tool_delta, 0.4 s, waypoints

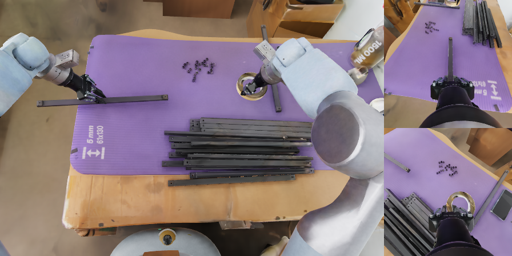R 266 764 485, -14 96 23, 74 -5 67, 23. L -255 804 449, 45 89 6, 15 0 -99, 22. Camera 863, 8 91 40, 100 -9 0

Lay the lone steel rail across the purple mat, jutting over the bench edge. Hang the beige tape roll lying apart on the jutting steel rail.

R500500501501500500492 L496491492496499508486
